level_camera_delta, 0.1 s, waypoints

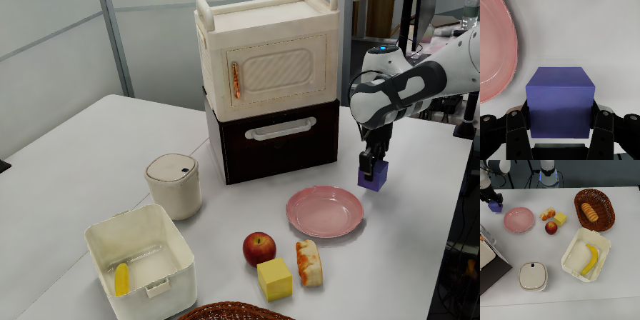R 297 756 1008, 2 100 0, 60 -1 80, 60. Camera 832, -5 56 83, 100 8 0

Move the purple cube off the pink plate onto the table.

R503519504499496502460
